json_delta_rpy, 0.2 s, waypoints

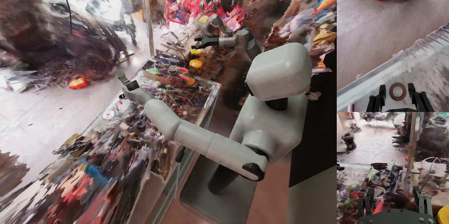R 470 -344 250, 94 22 -27, 23 -97 -1, 72. L 731 34 23, 61 -26 -74, -41 -91 -1, 42. Camera 121 545 865, 30 -51 -80, -86 -51 0

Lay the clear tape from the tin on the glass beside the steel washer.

{"left": {"position": {"x": -0.2, "y": -1.4, "z": -0.2}, "rotation": {"roll": -1.0, "pitch": 0.3, "yaw": 0.3}, "grip": 0.59}}
